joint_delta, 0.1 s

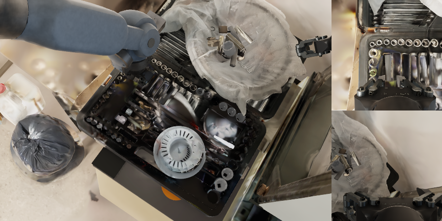R joints -102 -71 45 86 128 -28 3, 674 -265 231, 54 -8 -84, 43 -83 36, 103. L joints 131 70 -68 -86 -154 32 -27, 540 117 -4, 15 -5 -99, -28 -96 1, 25. Camera 143 51 870, 36 -4 -93, 29 -95 15

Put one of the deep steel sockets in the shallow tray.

L488495501491499501494494
